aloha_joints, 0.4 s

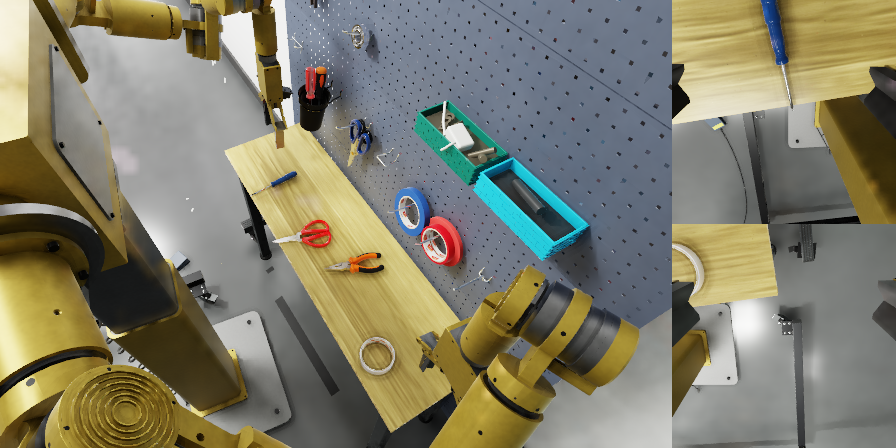R joints -49 41 86 -100 57 135 29, 424 -463 238, -1 -1 -100, 1 -100 1, 91. L joints 28 64 -35 -101 -72 112 -78, 369 300 179, -7 -7 -100, -2 -100 7, 91. Camera 198 -560 984, 22 54 -82, 93 -38 0
[0.487, 1.109, -0.608, -1.765, -1.263, 1.962, -1.363, 1.00, -0.849, 0.710, 1.496, -1.751, 0.995, 2.362, 0.498, 1.00]

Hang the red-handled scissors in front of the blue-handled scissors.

[0.407, 1.338, -0.221, -1.590, -1.188, 1.676, -1.471, 1.00, -0.849, 0.710, 1.496, -1.751, 0.995, 2.362, 0.498, 0.99]
